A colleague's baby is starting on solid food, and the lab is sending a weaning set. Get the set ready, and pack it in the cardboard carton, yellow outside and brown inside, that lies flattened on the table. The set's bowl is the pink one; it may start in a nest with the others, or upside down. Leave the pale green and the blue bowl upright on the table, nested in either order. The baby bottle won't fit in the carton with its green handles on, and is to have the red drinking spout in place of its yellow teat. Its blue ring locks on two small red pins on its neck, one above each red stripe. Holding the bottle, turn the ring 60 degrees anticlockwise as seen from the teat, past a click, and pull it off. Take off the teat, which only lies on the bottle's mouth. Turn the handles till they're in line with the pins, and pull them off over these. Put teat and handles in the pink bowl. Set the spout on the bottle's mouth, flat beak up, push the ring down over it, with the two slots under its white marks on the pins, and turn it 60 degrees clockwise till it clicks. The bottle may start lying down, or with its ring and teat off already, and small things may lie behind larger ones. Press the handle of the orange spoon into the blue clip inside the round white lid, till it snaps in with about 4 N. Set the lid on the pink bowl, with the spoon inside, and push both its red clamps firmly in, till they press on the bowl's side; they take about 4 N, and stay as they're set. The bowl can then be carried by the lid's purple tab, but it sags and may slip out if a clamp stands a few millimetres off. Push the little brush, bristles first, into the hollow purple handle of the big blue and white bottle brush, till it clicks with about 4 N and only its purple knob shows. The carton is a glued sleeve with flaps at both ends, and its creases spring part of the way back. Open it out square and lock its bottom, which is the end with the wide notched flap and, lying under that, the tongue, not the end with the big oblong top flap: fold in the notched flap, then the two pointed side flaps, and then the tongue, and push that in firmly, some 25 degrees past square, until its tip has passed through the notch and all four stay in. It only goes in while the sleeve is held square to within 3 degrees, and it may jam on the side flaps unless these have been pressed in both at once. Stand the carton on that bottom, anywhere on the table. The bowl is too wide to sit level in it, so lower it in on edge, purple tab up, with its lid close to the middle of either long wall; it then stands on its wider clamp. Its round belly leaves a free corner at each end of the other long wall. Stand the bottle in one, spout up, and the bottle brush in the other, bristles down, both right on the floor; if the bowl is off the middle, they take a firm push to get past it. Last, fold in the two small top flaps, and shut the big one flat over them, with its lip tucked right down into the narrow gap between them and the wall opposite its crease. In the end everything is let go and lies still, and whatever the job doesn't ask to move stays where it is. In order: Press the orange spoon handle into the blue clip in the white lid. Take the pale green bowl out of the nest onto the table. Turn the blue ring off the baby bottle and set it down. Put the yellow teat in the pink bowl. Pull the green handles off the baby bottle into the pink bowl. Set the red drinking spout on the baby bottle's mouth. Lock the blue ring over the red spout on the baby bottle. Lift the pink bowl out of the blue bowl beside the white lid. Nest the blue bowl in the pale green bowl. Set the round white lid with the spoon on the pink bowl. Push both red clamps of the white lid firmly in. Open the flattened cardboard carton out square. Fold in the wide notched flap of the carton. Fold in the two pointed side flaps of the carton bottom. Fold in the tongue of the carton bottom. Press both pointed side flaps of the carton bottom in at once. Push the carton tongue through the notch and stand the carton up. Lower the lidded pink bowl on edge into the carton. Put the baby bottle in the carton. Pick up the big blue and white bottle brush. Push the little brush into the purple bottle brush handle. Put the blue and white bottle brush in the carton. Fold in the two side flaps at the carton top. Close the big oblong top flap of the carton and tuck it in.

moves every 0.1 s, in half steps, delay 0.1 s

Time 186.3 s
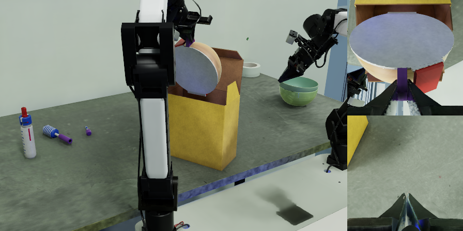C523 R581601560438576519529499596000 L511560514537575555416501555010

L520580543483496514491
L517584539481496514491
L513588532479496517491
L510592526479496517491
